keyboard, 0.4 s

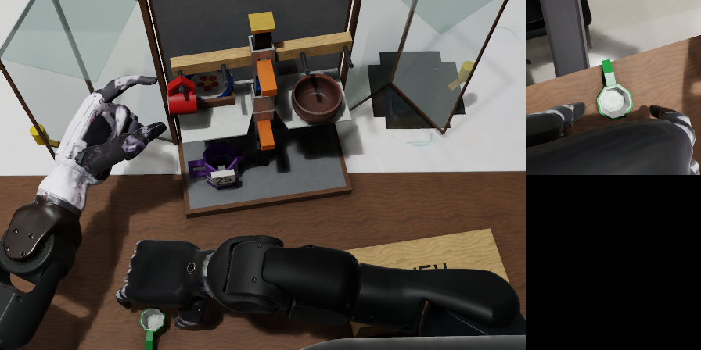R -140 829 229, -17 93 -32, -96 -8 28, 61, tips -26 79 166, -28 159 171, -36 102 114, -47 103 106, -63 105 95. L -128 630 420, 92 -36 16, -21 -11 97, 52, tips 15 99 155, 12 170 153, 27 113 100, 43 111 100, 65 111 101. Camera 858, 0 89 46, 100 0 0

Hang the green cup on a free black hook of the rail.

R> a1 f1 s2 x43 thumb 0 8 -2 index 0 -13 0 L> z6
